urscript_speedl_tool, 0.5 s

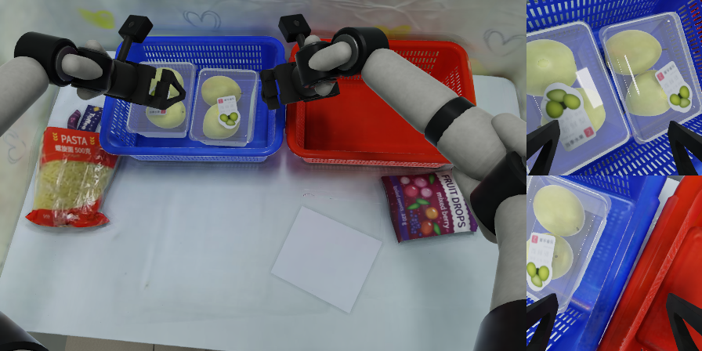R 11 687 448, -37 87 31, 90 25 35, 88. L -222 677 451, 44 84 32, 86 -29 -41, 88. Camera 826, -4 93 38, 100 5 0

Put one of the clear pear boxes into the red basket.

speedl(in_tool([0.001, 0.009, 0.022, -0.16, 0.01, 0.19]), a=5) # right
rq_move(0) # right
speedl(in_tool([0.031, 0.055, 0.059, 0.11, 0.12, -0.39]), a=5) # left
rq_move(0) # left
